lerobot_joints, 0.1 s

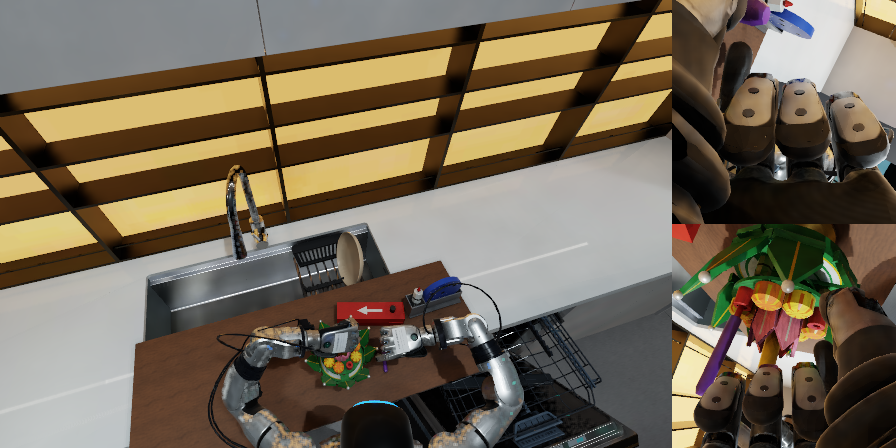R joints -69 -63 47 15 -11 -77 10, 230 -51 172, -9 35 -93, 21 -91 -36, 25, tips 13 -87 144, 10 -123 142, 12 -90 92, 28 -90 92, 44 -95 87. L joints -61 59 -11 -11 55 -69 -7, 283 44 214, 79 -20 -59, -26 -96 -2, 19, tips -6 97 134, -8 128 133, 0 97 84, 14 99 85, 28 102 82. Camera -56 61 1038, 63 1 -78, 1 -100 -1
{"right_j1.pos": -69.1, "right_j2.pos": -63.5, "right_j3.pos": 46.9, "right_j4.pos": 14.8, "right_j5.pos": -11.5, "right_j6.pos": -77.1, "right_j7.pos": 9.9, "right_grip.pos": 28, "right_thumb_x.pos": 12.7, "right_thumb_y.pos": -87.3, "right_thumb_z.pos": 144.0, "right_index_x.pos": 10.2, "right_index_y.pos": -123.5, "right_index_z.pos": 142.2, "right_middle_x.pos": 11.7, "right_middle_y.pos": -90.4, "right_middle_z.pos": 92.3, "right_ring_x.pos": 28.1, "right_ring_y.pos": -90.2, "right_ring_z.pos": 92.3, "right_little_x.pos": 43.8, "right_little_y.pos": -94.5, "right_little_z.pos": 87.3, "left_j1.pos": -61.2, "left_j2.pos": 59.1, "left_j3.pos": -11.3, "left_j4.pos": -11.5, "left_j5.pos": 54.8, "left_j6.pos": -69.4, "left_j7.pos": -6.5, "left_grip.pos": 21, "left_thumb_x.pos": -6.3, "left_thumb_y.pos": 97.4, "left_thumb_z.pos": 133.6, "left_index_x.pos": -8.1, "left_index_y.pos": 128.0, "left_index_z.pos": 133.4, "left_middle_x.pos": 0.2, "left_middle_y.pos": 97.0, "left_middle_z.pos": 84.1, "left_ring_x.pos": 13.6, "left_ring_y.pos": 98.6, "left_ring_z.pos": 84.7, "left_little_x.pos": 28.4, "left_little_y.pos": 101.7, "left_little_z.pos": 81.8}

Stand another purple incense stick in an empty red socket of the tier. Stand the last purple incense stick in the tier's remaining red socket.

{"right_j1.pos": -59.7, "right_j2.pos": -65.7, "right_j3.pos": 37.2, "right_j4.pos": 14.7, "right_j5.pos": -22.1, "right_j6.pos": -82.2, "right_j7.pos": 6.3, "right_grip.pos": 32, "right_thumb_x.pos": 12.7, "right_thumb_y.pos": -87.4, "right_thumb_z.pos": 143.9, "right_index_x.pos": 10.2, "right_index_y.pos": -123.2, "right_index_z.pos": 142.1, "right_middle_x.pos": 11.7, "right_middle_y.pos": -90.4, "right_middle_z.pos": 92.2, "right_ring_x.pos": 28.1, "right_ring_y.pos": -90.2, "right_ring_z.pos": 92.3, "right_little_x.pos": 43.8, "right_little_y.pos": -94.5, "right_little_z.pos": 87.3, "left_j1.pos": -62.1, "left_j2.pos": 63.3, "left_j3.pos": -11.2, "left_j4.pos": -14.2, "left_j5.pos": 46.7, "left_j6.pos": -67.3, "left_j7.pos": -10.2, "left_grip.pos": 25, "left_thumb_x.pos": -6.1, "left_thumb_y.pos": 98.1, "left_thumb_z.pos": 133.3, "left_index_x.pos": -8.0, "left_index_y.pos": 127.2, "left_index_z.pos": 133.1, "left_middle_x.pos": 0.2, "left_middle_y.pos": 97.0, "left_middle_z.pos": 84.1, "left_ring_x.pos": 13.6, "left_ring_y.pos": 98.6, "left_ring_z.pos": 84.7, "left_little_x.pos": 28.4, "left_little_y.pos": 101.7, "left_little_z.pos": 81.8}
